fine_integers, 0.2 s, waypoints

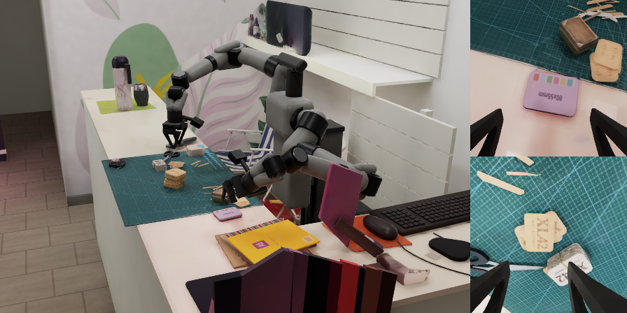R 373 -212 95, 0 0 -100, 56 83 0, 51. L 317 306 89, 24 -69 -68, -95 -30 -3, 79. Camera 819 1704 757, -32 -88 -34, -94 34 0
37262,-21183,9528,-9200,-30038,-58,5119,31746,30584,8902,20303,-15066,9070,7932

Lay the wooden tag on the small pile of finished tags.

done
